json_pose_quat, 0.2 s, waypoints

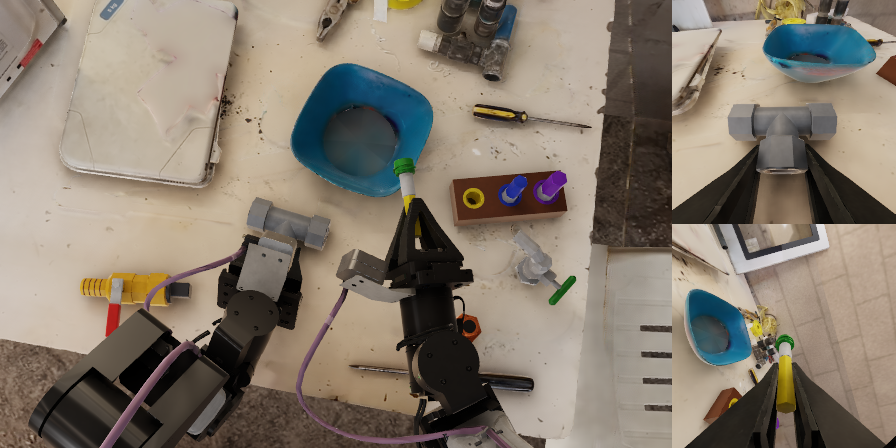R 363 -37 188, 96 27 -1, 10 -34 93, 13. L 326 119 24, 86 -11 -49, -13 -99 0, 40. Camera 142 12 990, 23 4 -97, 17 -99 0
{"right": {"position": [0.363, -0.037, 0.188], "rotation": [0.317, 0.524, 0.479, 0.629], "gripper": 0.013}, "left": {"position": [0.326, 0.119, 0.024], "rotation": [0.033, 0.862, -0.057, 0.502], "gripper": 0.040}}

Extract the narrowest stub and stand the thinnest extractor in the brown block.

{"right": {"position": [0.363, -0.037, 0.187], "rotation": [0.315, 0.522, 0.485, 0.627], "gripper": 0.000}, "left": {"position": [0.327, 0.124, 0.025], "rotation": [0.029, 0.846, -0.041, 0.532], "gripper": 0.000}}
